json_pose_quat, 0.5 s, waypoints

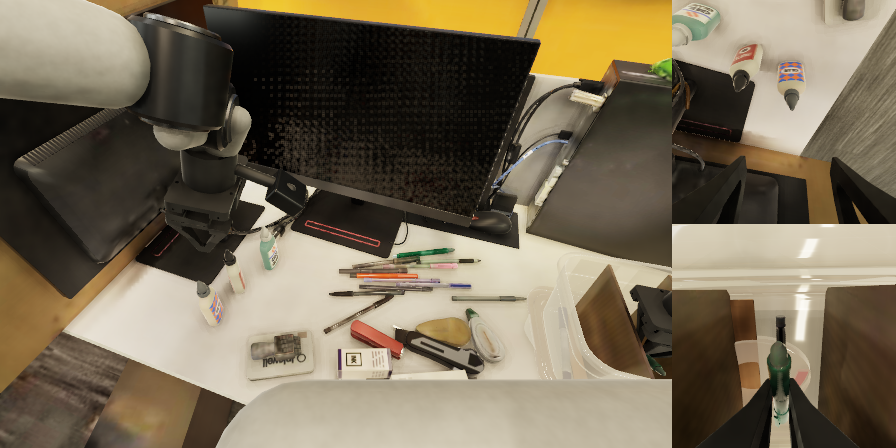R 259 -376 80, -6 1 -100, 27 96 -1, 10. L 360 224 219, 1 26 -97, -100 3 0, 55. Base. Camera 61 60 538, 69 0 -72, 0 -100 0
{"right": {"position": [0.259, -0.376, 0.080], "rotation": [0.031, -0.136, -0.990, -0.002], "gripper": 0.010}, "left": {"position": [0.360, 0.224, 0.219], "rotation": [0.095, -0.692, 0.710, 0.089], "gripper": 0.055}, "base": [0.000, 0.000, 0.000]}

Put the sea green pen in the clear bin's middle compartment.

{"right": {"position": [0.260, -0.377, 0.078], "rotation": [0.031, -0.133, -0.991, -0.001], "gripper": 0.023}, "left": {"gripper": 0.056}}
